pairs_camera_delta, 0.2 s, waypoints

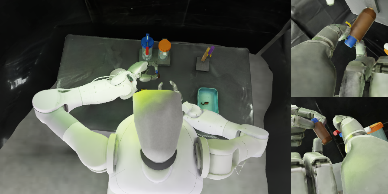R 109 -70 1156, -24 -85 -46, 97 -18 -18, 35, tips -49 -72 200, -46 -117 199, -25 -78 96, -5 -81 91, 14 -87 82. L 57 -124 1141, 77 16 62, -13 -91 40, 20, tips -44 80 194, -44 109 195, -26 76 99, -5 79 94, 13 84 83. Camera 1285, 1 -29 -96

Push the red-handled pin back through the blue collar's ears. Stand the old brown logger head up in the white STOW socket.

R: position x=+47 y=-12 z=+10 rotation rx=-4.1 ry=+2.7 rz=+5.6 grip=+3 thumb thumb_x=+0 thumb_y=+0 thumb_z=+0 index index_x=+0 index_y=+0 index_z=+0 middle middle_x=+0 middle_y=+0 middle_z=+0 | L: position x=+14 y=+24 z=+26 rotation rx=+1.6 ry=-1.4 rz=+3.7 grip=-20 thumb thumb_x=+0 thumb_y=+0 thumb_z=+0 index index_x=+0 index_y=+0 index_z=+0
